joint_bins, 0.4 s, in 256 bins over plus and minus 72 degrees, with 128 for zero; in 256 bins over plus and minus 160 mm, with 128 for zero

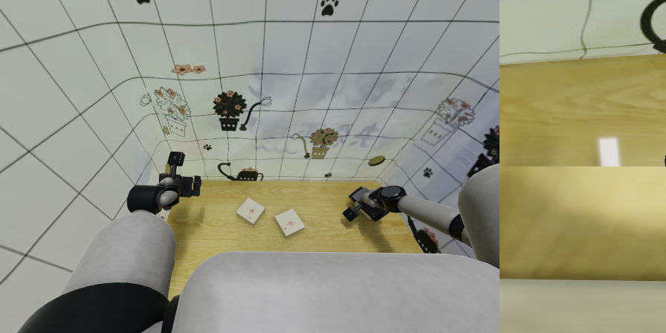R joints -14 59 -37 -88 -64 2 -53, 458 -433 21, 19 -37 -91, 89 46 0, 84. L joints 28 27 23 -145 24 65 -10, 467 289 179, 74 -8 -67, -9 -100 1, 89. Torso joints 686. Base. Camera 63 58 687, 69 1 -72, 1 -100 0

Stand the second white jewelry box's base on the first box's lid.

128 130 125 121 131 133 124 234 128 128 128 128 128 128 128 252 128 128 128 128
